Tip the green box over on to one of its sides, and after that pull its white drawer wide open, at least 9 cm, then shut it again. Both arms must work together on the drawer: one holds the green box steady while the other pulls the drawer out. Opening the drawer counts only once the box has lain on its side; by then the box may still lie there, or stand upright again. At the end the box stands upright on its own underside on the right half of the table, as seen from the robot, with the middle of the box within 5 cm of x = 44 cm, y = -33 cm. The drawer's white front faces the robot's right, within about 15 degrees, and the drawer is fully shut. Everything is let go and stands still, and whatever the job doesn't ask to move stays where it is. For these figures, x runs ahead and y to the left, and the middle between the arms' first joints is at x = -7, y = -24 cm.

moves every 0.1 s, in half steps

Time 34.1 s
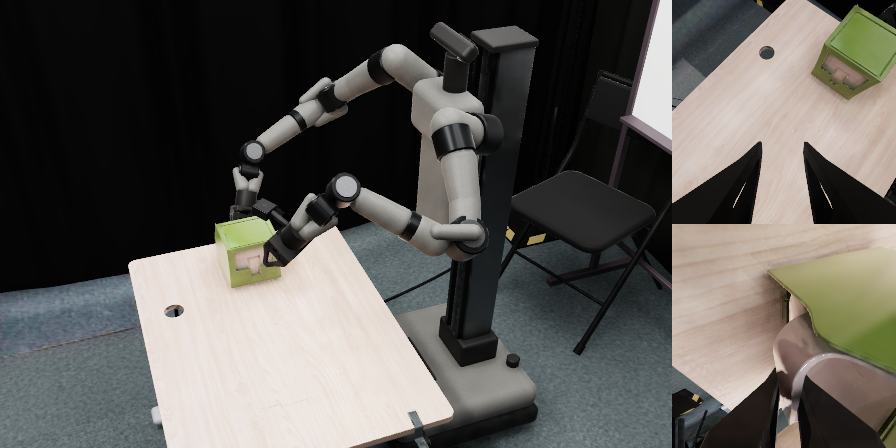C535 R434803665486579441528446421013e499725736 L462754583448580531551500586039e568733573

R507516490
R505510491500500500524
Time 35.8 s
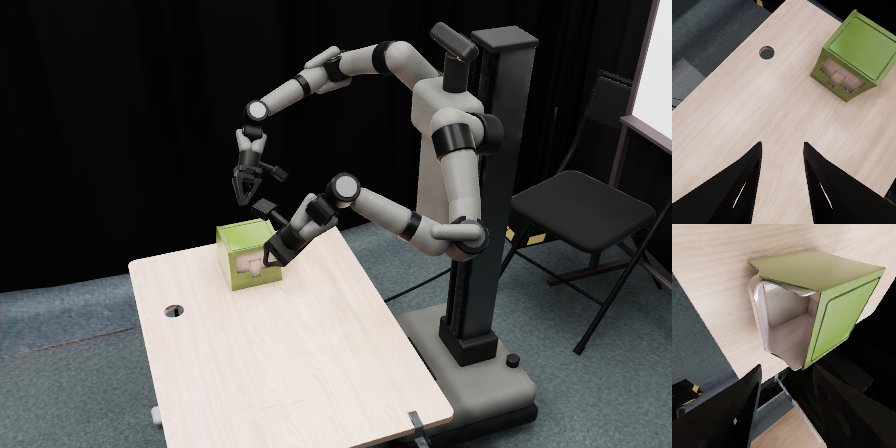C535 R437774673486577438529444423049e503707750 L462754583448580531551500586039e568733573

R499482512
R503510507
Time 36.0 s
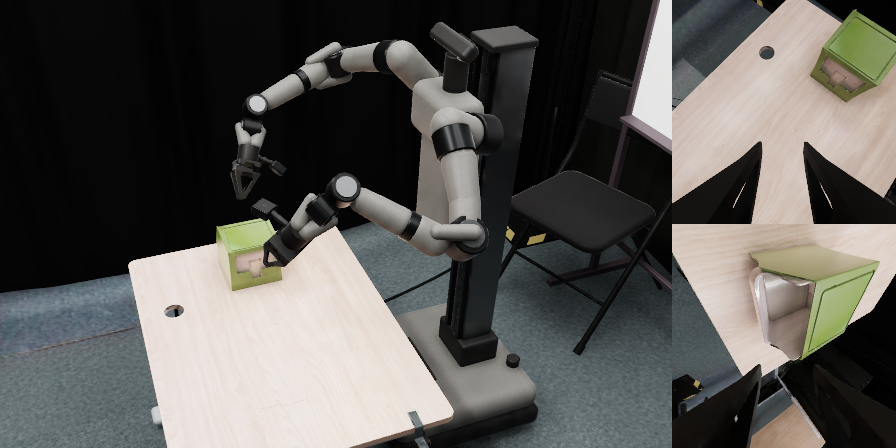C535 R436772674485578439529444422049e504705751 L462754583448580531551500586039e568733573

R504510505
R503508503
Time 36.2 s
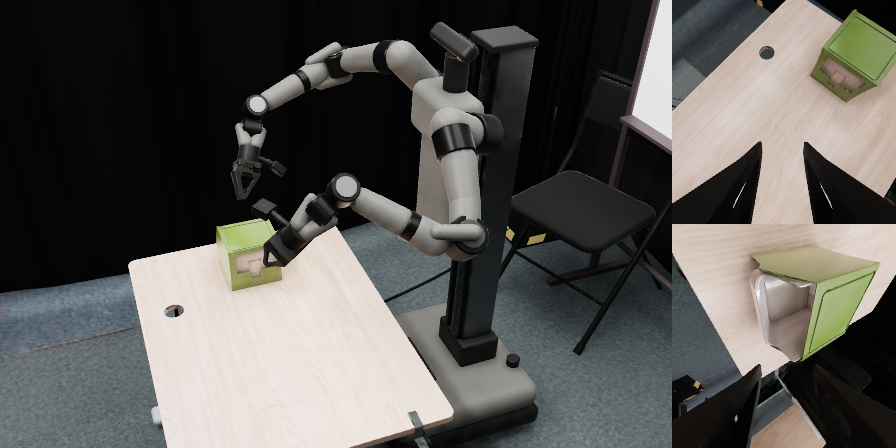C535 R436773674485578439528444422049e504705751 L462754583448580531551500586039e568733573

R502506504
R502506504
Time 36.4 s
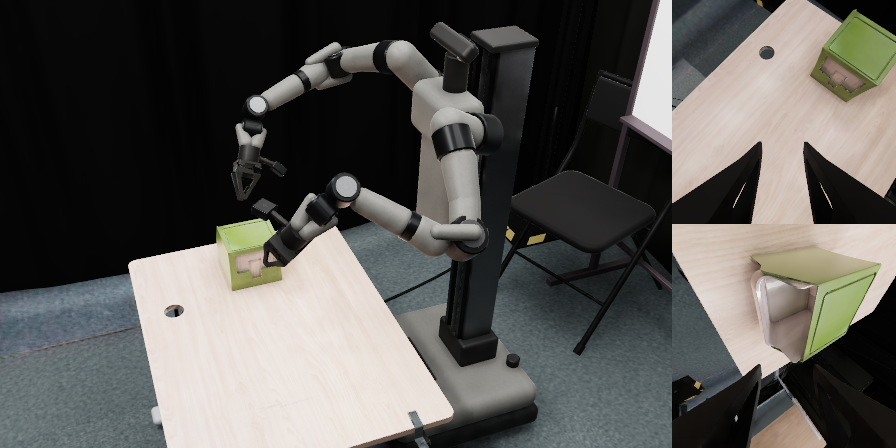C535 R436773675485578439528444422049e504705751 L462754583448580531551500586039e568733573

hold
hold
hold
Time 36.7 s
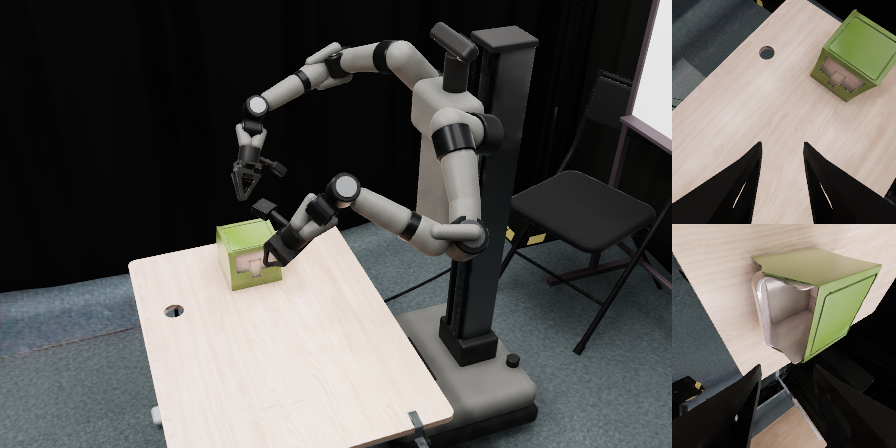C535 R437773675485578439528444422049e504705751 L462754583448580531551500586039e568733573

hold
hold
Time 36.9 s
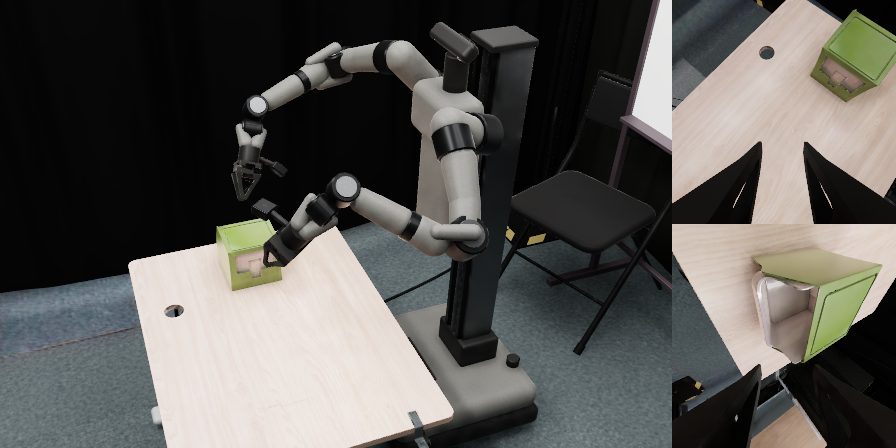C535 R437773675485578439528444422049e504705751 L462754583448580531551500586039e568733573

hold
hold
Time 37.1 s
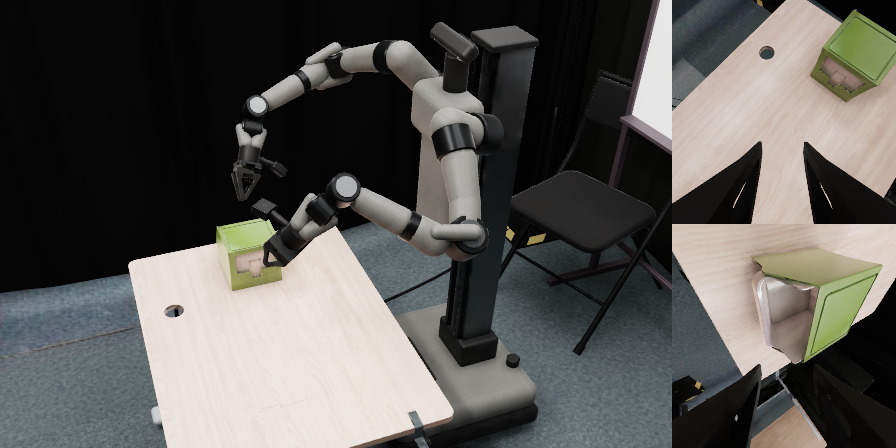C535 R437773675485578439528444422049e504705751 L462754583448580531551500586039e568733573

hold
hold
